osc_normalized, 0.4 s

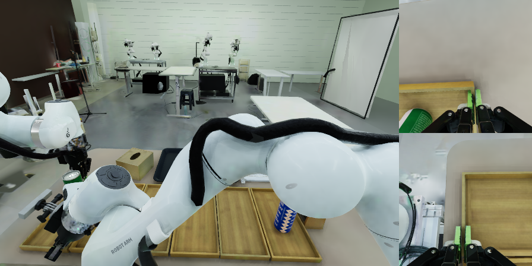R 231 379 25, 1 62 -79, 100 -2 -1, 6. L 505 466 21, -1 1 -100, 100 -2 -1, 6. Camera -85 -19 558, 90 1 -44, 2 -100 2

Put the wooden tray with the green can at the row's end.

[-0.007, 0.000, -0.002, -0.001, -0.003, 0.003, 0.55, 0.005, 0.001, 0.003, -0.008, -0.008, 0.002, 0.55]
